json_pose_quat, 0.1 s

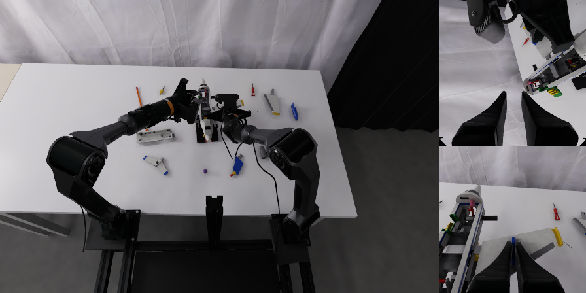R 436 -64 130, 86 9 -51, 10 -99 -1, 5. L 410 59 224, 73 -56 -40, -33 23 -92, 19. Camera -191 -29 918, 49 -1 -87, 2 -100 2
{"right": {"position": [0.436, -0.064, 0.130], "rotation": [0.028, -0.868, -0.043, -0.494], "gripper": 0.005}, "left": {"position": [0.410, 0.059, 0.224], "rotation": [0.239, -0.378, 0.746, -0.494], "gripper": 0.019}}

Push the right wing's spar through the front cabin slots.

{"right": {"position": [0.436, -0.063, 0.130], "rotation": [0.026, -0.869, -0.047, -0.492], "gripper": 0.000}, "left": {"position": [0.410, 0.059, 0.223]}}
